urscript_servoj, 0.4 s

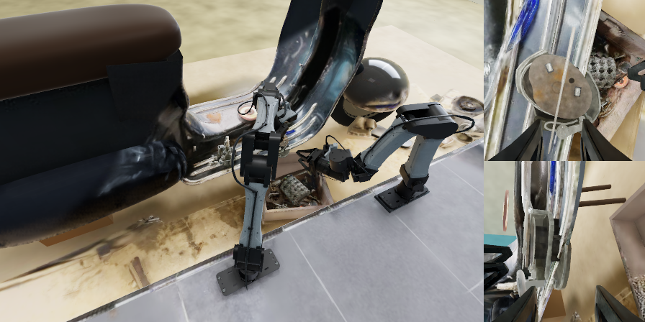R joints 64 104 31 53 43 93, 281 -33 30, 91 31 -26, -18 -26 -95, 45. L joints -34 122 117 -68 17 41, 367 30 87, 6 -40 -91, -98 -21 3, 31. Camera -217 462 769, 59 -28 -76, -43 -90 0
servoj([1.1087, 1.8184, 0.5482, 0.9167, 0.7453, 1.6262]) # right
rq_move(137) # right
servoj([-0.5987, 2.1318, 2.0383, -1.1837, 0.3031, 0.7091]) # left
rq_move(175) # left

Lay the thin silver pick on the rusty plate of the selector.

rq_move(136) # right
servoj([-0.5422, 2.0051, 2.0107, -1.1950, 0.3982, 0.7490]) # left
rq_move(174) # left
